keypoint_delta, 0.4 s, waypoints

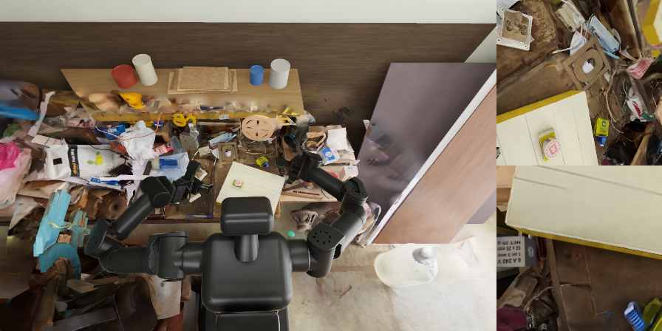R 247 1312 646, -21 98 3, 13 0 99, 32. L -195 1147 558, 39 70 59, 84 0 -55, 106. Camera 1321, 1 87 49, 100 -2 0

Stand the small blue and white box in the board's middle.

R500500500500500508498500492 L500500500503500498496500503
